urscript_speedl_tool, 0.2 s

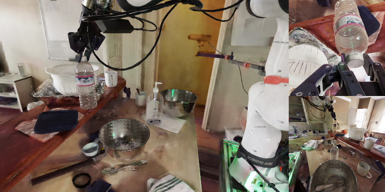R -212 98 574, -40 89 21, -48 0 -88, 34. Camera 528, 1 38 93, 100 -3 0

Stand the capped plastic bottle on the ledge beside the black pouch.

speedl(in_tool([-0.074, 0.254, -0.013, -0.06, -0.01, -0.16]), a=5)
rq_move(254)
